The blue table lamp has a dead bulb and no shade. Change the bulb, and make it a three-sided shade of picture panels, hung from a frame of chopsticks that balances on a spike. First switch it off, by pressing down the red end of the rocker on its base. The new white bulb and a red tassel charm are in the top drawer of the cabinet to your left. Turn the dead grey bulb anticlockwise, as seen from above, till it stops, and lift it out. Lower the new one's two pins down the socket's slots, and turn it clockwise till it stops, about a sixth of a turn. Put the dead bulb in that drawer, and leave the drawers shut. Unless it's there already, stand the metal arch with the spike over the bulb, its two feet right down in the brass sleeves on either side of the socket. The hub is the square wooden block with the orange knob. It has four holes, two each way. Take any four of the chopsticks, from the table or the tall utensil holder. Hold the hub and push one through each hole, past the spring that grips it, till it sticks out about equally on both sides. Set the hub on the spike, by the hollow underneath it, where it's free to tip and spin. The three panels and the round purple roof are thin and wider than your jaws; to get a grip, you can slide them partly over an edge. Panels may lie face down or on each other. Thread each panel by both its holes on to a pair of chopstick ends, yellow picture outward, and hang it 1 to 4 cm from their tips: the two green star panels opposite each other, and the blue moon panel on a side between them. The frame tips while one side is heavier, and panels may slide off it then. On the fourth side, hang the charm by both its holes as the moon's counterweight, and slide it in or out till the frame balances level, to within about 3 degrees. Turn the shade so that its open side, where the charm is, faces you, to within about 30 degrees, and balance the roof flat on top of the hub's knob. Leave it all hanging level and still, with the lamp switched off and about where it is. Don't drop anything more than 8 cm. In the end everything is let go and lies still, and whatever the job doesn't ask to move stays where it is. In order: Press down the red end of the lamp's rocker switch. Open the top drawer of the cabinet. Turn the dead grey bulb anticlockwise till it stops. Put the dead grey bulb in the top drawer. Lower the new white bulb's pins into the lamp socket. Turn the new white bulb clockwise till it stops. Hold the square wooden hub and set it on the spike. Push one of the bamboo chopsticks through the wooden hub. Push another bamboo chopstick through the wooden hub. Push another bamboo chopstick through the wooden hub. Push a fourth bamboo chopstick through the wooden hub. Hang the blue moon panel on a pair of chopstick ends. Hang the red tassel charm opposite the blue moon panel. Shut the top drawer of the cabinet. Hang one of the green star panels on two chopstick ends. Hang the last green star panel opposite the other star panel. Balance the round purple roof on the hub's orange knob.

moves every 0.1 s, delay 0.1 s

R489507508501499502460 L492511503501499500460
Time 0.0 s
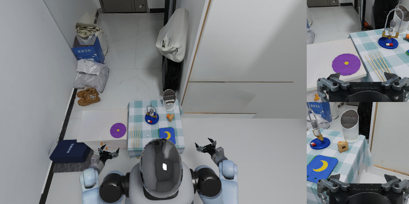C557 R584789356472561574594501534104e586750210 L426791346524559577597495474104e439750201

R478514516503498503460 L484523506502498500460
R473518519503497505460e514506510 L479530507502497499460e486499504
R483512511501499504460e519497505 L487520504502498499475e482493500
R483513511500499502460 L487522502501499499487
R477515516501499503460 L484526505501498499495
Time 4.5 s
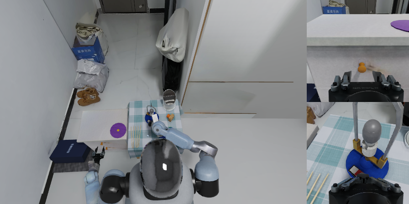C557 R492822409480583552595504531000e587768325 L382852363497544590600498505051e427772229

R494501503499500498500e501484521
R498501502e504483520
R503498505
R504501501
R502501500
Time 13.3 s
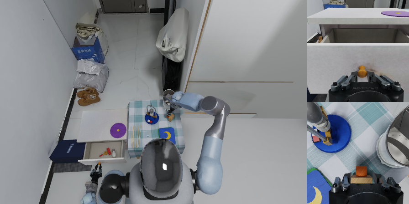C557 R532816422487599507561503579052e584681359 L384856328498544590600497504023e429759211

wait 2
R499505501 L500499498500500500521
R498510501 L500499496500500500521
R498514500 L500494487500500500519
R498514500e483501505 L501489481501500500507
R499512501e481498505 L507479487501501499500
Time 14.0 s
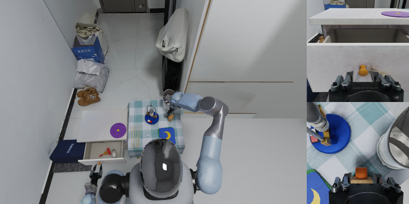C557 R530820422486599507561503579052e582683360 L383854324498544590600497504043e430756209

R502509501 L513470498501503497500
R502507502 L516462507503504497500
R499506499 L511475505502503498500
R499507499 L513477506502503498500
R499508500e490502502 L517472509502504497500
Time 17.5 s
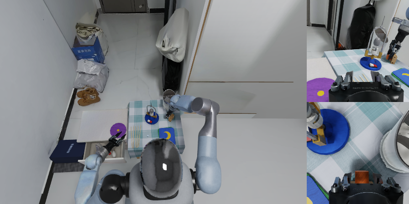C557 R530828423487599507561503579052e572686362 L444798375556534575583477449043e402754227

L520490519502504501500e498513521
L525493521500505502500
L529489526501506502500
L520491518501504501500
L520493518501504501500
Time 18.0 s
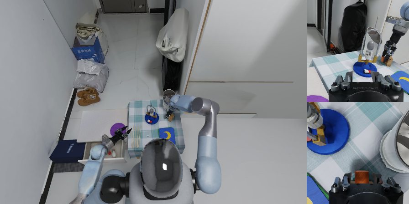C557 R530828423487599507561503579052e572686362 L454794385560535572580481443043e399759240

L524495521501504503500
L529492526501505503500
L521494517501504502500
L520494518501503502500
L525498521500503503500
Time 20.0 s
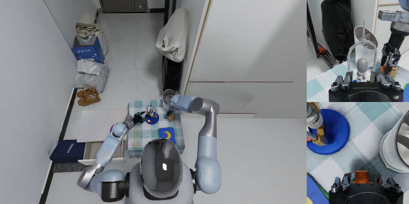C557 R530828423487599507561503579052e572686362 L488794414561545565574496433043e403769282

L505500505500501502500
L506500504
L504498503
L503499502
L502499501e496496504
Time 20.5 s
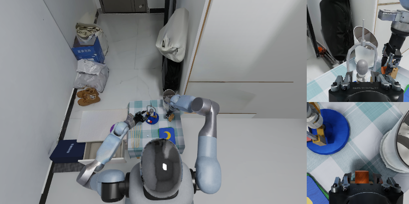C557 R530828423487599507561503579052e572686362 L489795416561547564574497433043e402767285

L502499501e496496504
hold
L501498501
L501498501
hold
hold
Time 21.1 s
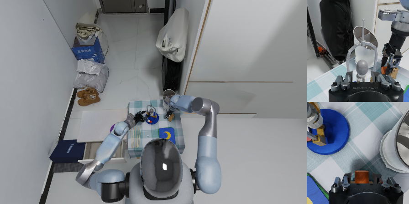C557 R530828423487599507561503579052e572686362 L489794416561547564574497433043e401767286

hold
hold
R500500500500499500460 L505504504500498500500
R500500500500499500460 L509507507500496500500
R500500501500500500460 L510506505500497500500
R500500501500500500470 L507505505e500498508
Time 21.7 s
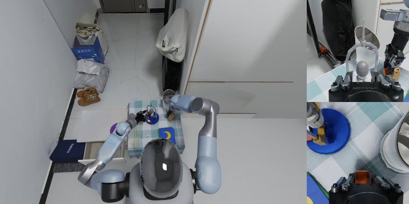C557 R530828423487599506560503580032e572686362 L492796418559546566576497435043e403768288

R500500501500500500470 L505505506e497495510
R500500500500500500470 L504505506
L503504505
L502502504
L502501504e496495507
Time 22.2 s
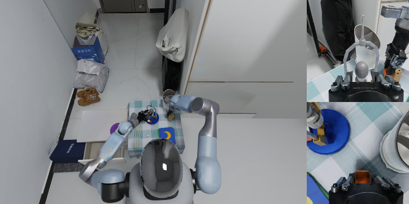C557 R530828423487599506560503580032e572686362 L494798420558547567576497435043e404768291

L504502504e496494509
L503503504
L502503503
L501501502
Le498497503
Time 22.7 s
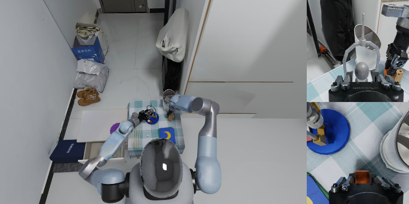C557 R530828423487599506560503580032e572686362 L495799422558547567576497435043e403766293

Le497497503
hold
hold
hold
L499500501500499500460
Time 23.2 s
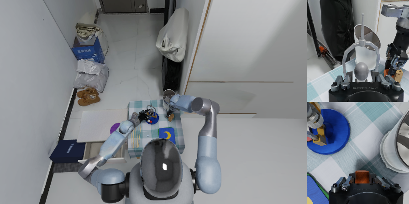C557 R530828423487599506560503580032e572686362 L496799422558546567576497435043e403766294

L499500501500500500460
L500500500500500500467
L500500500500500500467
L500500500500500500467
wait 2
L500500500500492500490
L500500500500485500490
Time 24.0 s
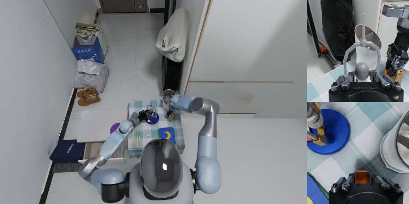C557 R530828423487599506560503580032e572686362 L495799423555547569579497439035e405768293

L501499498500482500490
L501499498500483500490
L501499498500483499490e523516494
L501500498500482499490e524514497
L502500498500482500490
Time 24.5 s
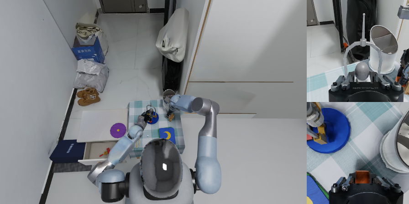C557 R530828423487599506560503580032e572686362 L494799423530546583595498468035e416776289

L502500498500483500490
L502500498500490499490
L503501498e503501502
L502500499e496498504
L502500499
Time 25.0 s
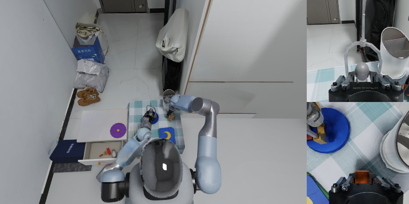C557 R530828423487599506560503580032e572686362 L494799423516546587599497483035e426781288

L502500499
L502500499
L502500499
L502500499
L502500499
L502500499
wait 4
L501500500500501500514
L500500500499501500508
L500500501499501500506
L496498504e485491512
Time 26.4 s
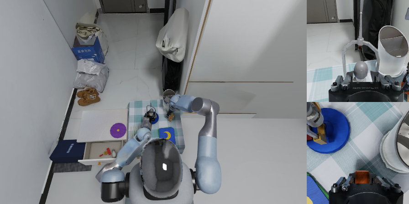C557 R530828423487599506560503580032e572686362 L495799422518547586598497481042e422779289

L496498504501506501500e470483515
L497498503501512502500
L496498502501515501500
L496497502501516500500
L496497503501518500500e461468514
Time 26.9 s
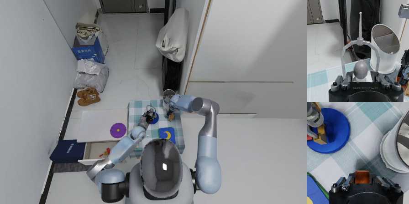C557 R530828423487599506560503580032e572686362 L495799422536547580592497461042e409770294

L496497504501518500500e464466516
L496498504501518501500
L495498504501517501500
L495498505501509501500
L495499505
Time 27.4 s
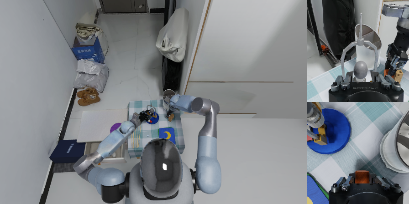C557 R530828423487599506560503580032e572686362 L496799422558547567577497436042e396758298

L497500503
L497499504
L496499504
L496499504
L496499504
L496499504
L496499504
L497499503
L497499503
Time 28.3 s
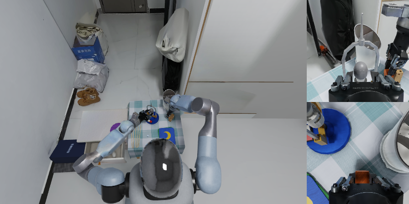C557 R530828423487599506560503580032e572686362 L495799422558547567577497436042e396758299

L498499502
hold
hold
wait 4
L500500500500500500460
L500500500500500500460
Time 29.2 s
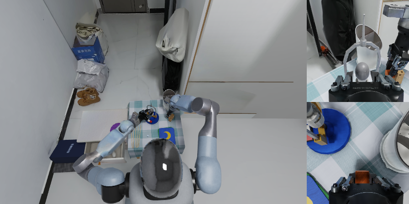C557 R530828423487599506560503580032e572686362 L495799422557547567577497436034e396758299

L500500500500500500467
L500500500500500500467
L500500500500500500467
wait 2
L500500500500493500490
L500500500500485500490
L501500498500482500490
L502500497500482499490
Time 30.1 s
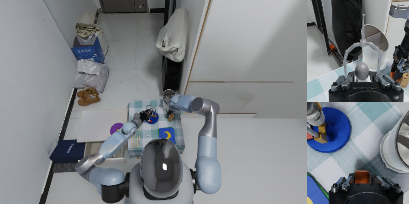C557 R530828423487599506560503580032e572686362 L494799423544547576587498450034e401763297

L502500497500482499490
L502500497500482499490e527520498
L502500497500482499490e529518501
L503501498500483500490
L503501498499483500490
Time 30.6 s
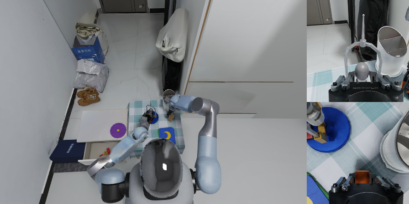C557 R530828423487599506560503580032e572686362 L493798423517546587598498482034e415773296

L503502497499482499490
L503502498500490499490
L504503498e504501503
L502503498e497498504
L503501499
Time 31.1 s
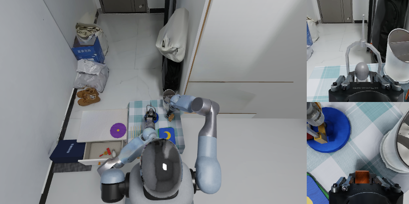C557 R530828423487599506560503580032e572686362 L493798423504546589600498497034e426778296

L502501499
L502501498
L502501498
L502501499
L502501499
L502501498
L502501498
L502501499
L502501499
L502501498
L502501498
L502501499
L502501499
L502501499
L502501498
L502501498
L502501499
L502501499
L502501499
L502501499
L502501499
L502498499
L502495499
L502490499
L502485499e495494511
L502481500500507499490e477485513
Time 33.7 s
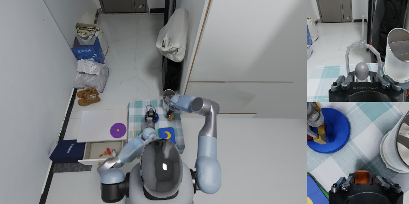C557 R530828423487599506560503580032e572686362 L494797423504548588600498497034e423777298

L502480501501514500490
L500484501502510500490
L499491501501503500490
L500496500
L499496501
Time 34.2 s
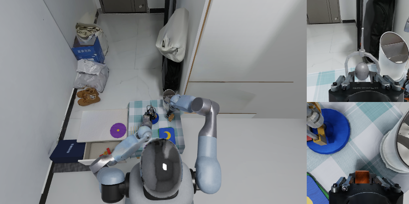C557 R530828423487599506560503580032e572686362 L495793422515548587599497484034e415772300

L498496502
L498496502
L498497502
L498497501
L498497501
L498497501
L498497501
L498497501
L499498501
hold
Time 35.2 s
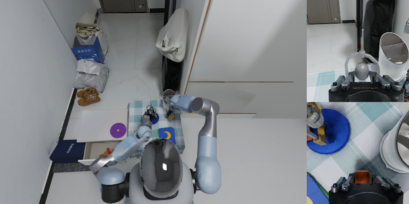C557 R530828423487599506560503580032e573685362 L494792422515547587599497484034e414771299

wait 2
R500495500 L496498493501504500490
R500490500 L493497486501508500490
R501488500504500506490 L486499475500507500490
R502489499508500511490 L486499469499505500490e465481481
R506494495506500508490 L491500474499503500490e473484488
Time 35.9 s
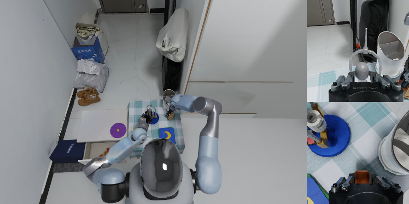C557 R530824424479597513560503580032e578683361 L490791414522547585597497476034e405767295

R502495494506500508490 L488502476496503504490
R500494497508500510490 L483505472492503508490
R504496496506500510490 L480503473492502509490
R502497495506500509490e529506489 L480504476493502507490e478476501
R503496496507500509490e530508488 L477509477493502507490e474470502
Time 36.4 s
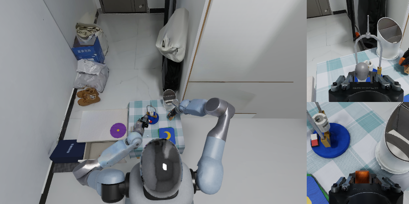C557 R531820424464590524559502580032e592682356 L482794401520559578596504472034e394759290

R502497494506500510490 L472510479493502508490
R500499496503500507490 L484506485495501505490
R501499497504500506490 L482507487495501504490
R500497498506500508490 L477511483494501504490e479469499
R504498496507500510490 L469514482493501505490e475462498
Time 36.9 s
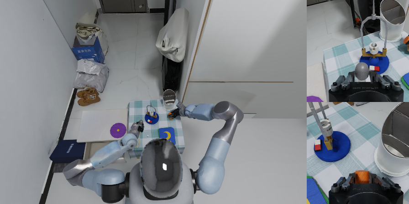C557 R532818424451581533559503581032e602686352 L470799392516570570595510469034e385748289

R502500496504500506490 L480508489496501504490
R503501496503500506490 L481508490496501503490
R500497498506500508490 L476513485494501503490e485473494
R505500497507501509490 L468515483493501505490e483467492
R503501497504500506490e513514492 L479509490496501503490
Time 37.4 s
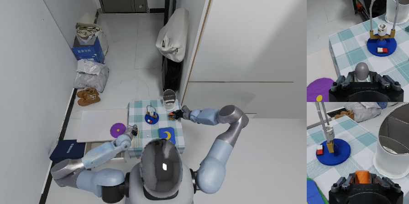C557 R533817423440569541558503581032e609691349 L458805384512577563593513466034e377734285

R502501497504500506490e513515492 L480509490496501502490
R502497501507500509490 L474513487494501503490
R505500499507501510490 L466516486493501504490
R505502499504501506490 L478512491496500502490e493480495
R504500500504500506490 L476512491496500502490e494480495
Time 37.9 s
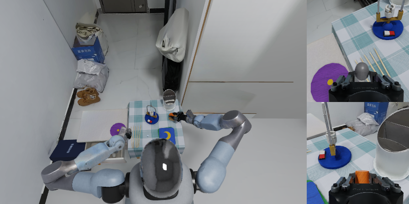C557 R534817421432557546558503581032e615700345 L446810379510582556592514464034e372724281

R502497501507500508490 L472513488494501503490
R507501499507501509490 L463515488493500504490
R505503499504500506490e512523487 L476510493496500502490
R505502501505500506490e513525484 L475511493496500502490
R505498503507501508490 L472514490494501502490
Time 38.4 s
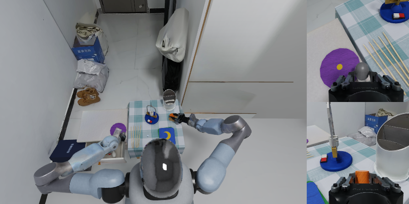C557 R534815422425542551557503582032e618710341 L435815373509587548591513460034e370716277

R505502499507501509490 L463516488493501503490
R505502500504501506490e508524486 L475510493496500502490
R504503500504501506490e508528483 L474511493495500502490
R505499502507501509490 L472514490494502502490
R506504499507500509490 L461515490493501503490
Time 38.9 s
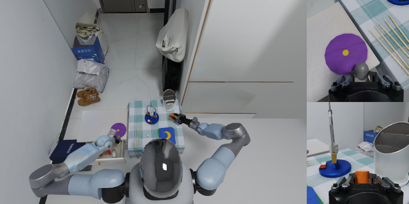C557 R536815421420525555557503582032e621724334 L422822368507592539589512456034e369711273

R505505500504500505490 L474511493495500502490
R507502502505502506490 L474510495495500502490
R507501502507501508490e500550463 L471514491494502502490
R509505500507502510490 L462516491493501503490
R510505503504503506490 L474511493495500502490
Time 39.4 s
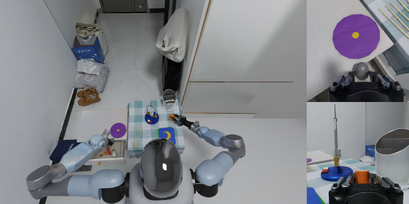C557 R536816420417508555555502583032e620744322 L408828363505596529587509452034e369708272

R508504502504502506490 L474510495495501502490
R506502501507501508490e473549472 L470514493493502502490
R507506501507502510490e459557471 L461516492492502504490
R511507502503503507490 L474510497495501503490
R512505505501504502490 L476510497494501502490
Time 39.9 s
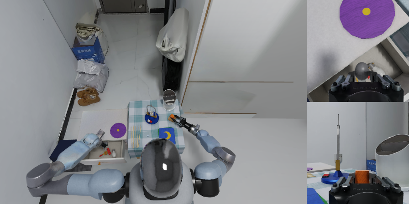C557 R537817419417493556556502583032e610763311 L395834359502598519585508449034e369706275

R506504502 L473514494492503502490
R501504500e491509495 L463516494492503504490
R500503500e490510493 L474511496495502503490
R502500502 L475512495494502503490
L473516493492503503490
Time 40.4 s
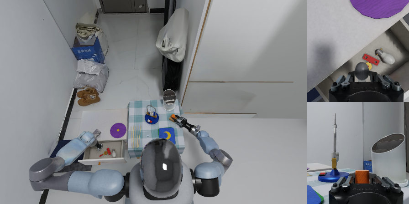C557 R539818420418493557557501582032e606768308 L384840355500600507582504443034e369706281

L468518493491503504490
Re493507495 L475513494494502503490
Re492508493 L480510496495502502490
R502499501 L482510495494502502490
L483510496495502502490
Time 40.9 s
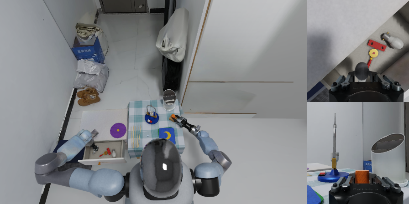C557 R539818420418493557557501582032e604770307 L373847352496600494579500438034e370709288

L485508496496502502490
L487506496497501502490e503498512
Re492507495 L491505497498501501490e503496512
Re491508494 L491503499498501502490
R501498501 L492503498498501501490
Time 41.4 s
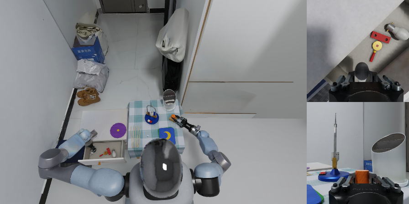C557 R539819420418493557557501582032e603771306 L368850350493599490577499436034e372709293

L494503498498501501490
L493503498
L494504498498501501490
Re492506497 L496503497
Re492506497 L498502497
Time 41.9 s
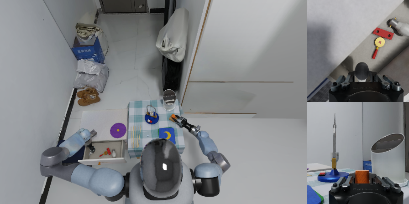C557 R539819420418494556556501583032e601772305 L365851350492599488576498435034e372709296

R501498501 L499501498e501496505
L499501498e501496505
L497500500
L498500500
hold
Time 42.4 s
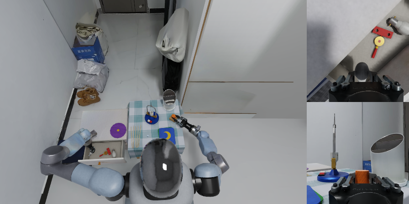C557 R539819420418493557557502582032e600773304 L365851350492599487576498435034e373709297

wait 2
R500500500500500500522 L498514499501500499490
R500500500500500500522 L497525499501500498490
R500500500500500500519 L495528494500500498490
R500500500500500500506 L495516496
Re492505498 L496513497
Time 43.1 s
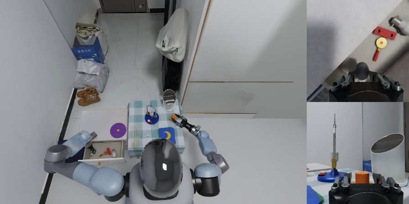C557 R539819420418493557557502582052e600773303 L364860349494599488575497434034e374713300

Re490506497 L499514500500499501490
L500515499
L499512498499500501490
L499509499499500501490e505504511
L500508499e505502511
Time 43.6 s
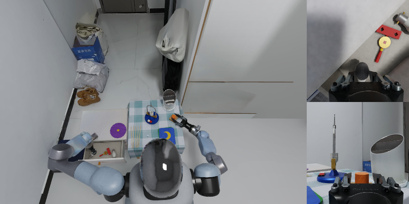C557 R539818420418493557557501582052e597775302 L365865349493599488576497435034e376716303

L498506499499500502490
Re492504499 L497505500
Re491505498 L499506500
R501499502 L499507498
L499504498
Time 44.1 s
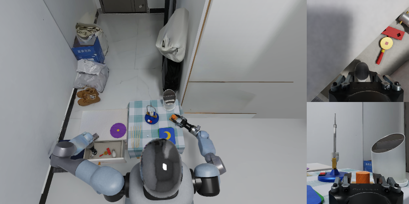C557 R539818420418493557557501582052e596776302 L364868349492599487576498435034e378717307

hold
hold
hold
R505497497 L500501500500499500514
R510495493 L500501500500499500507
R518487487 L500490499500500500505
